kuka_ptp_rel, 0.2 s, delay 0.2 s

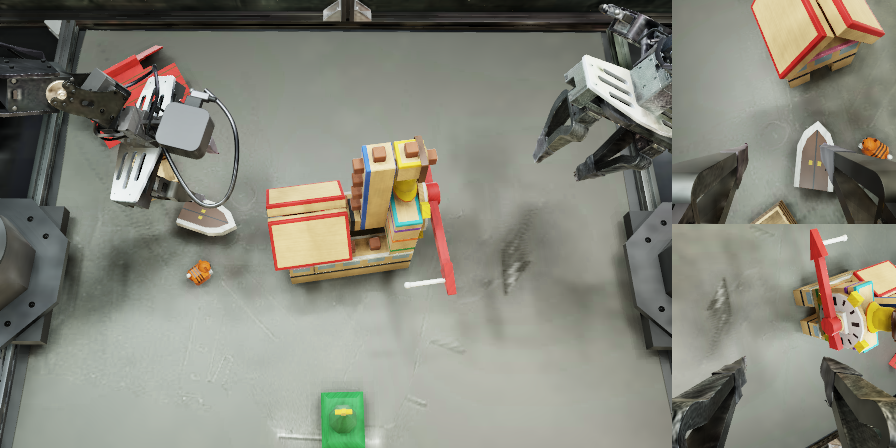R joints -32 -38 42 20 66 60, 62 -227 222, -11 47 -87, 13 88 46, 53. L joints 27 -22 53 -26 33 63, 102 179 116, 0 -54 -84, -97 22 -14, 54. Camera -267 12 839, 38 0 -92, 1 -100 0

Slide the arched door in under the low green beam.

R: GRIP(54.3)
L: PTP_REL {A1 1.23, A2 0.77, A3 0.63, A4 -1.49, A5 1.36, A6 3.69}
L: GRIP(54.0)
